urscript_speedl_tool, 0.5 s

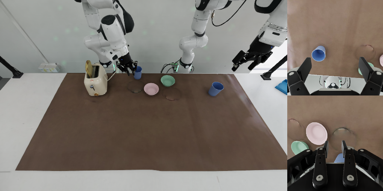R -79 574 597, 24 97 -3, -96 24 13, 33. L 493 412 460, -3 100 -4, -99 -3 -12, 88. Camera 790, 1 81 59, 100 -1 0

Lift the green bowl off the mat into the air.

speedl(in_tool([-0.064, -0.066, 0.080, 0.07, 0.01, 0.01]), a=5) # right
rq_move(160) # right
speedl(in_tool([0.000, 0.000, 0.000, 0.00, 0.00, 0.00]), a=5) # left
rq_move(0) # left
